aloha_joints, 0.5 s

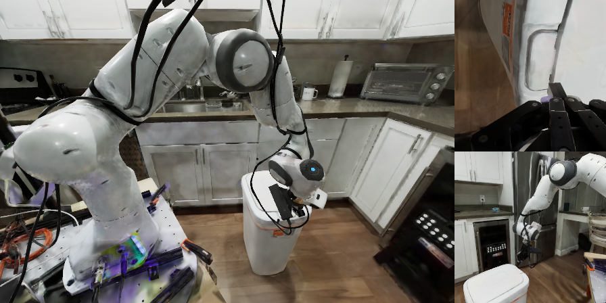R joints -19 53 4 -106 74 162 -61, 597 -161 -288, 35 25 -90, 37 85 38, 0. Camera 35 -414 304, 53 70 -48, 79 -61 -1
[-0.339, 0.924, 0.067, -1.845, 1.290, 2.828, -1.063, 0.00]

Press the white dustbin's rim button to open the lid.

[-0.364, 0.947, 0.095, -1.818, 1.335, 2.854, -1.121, 0.00]
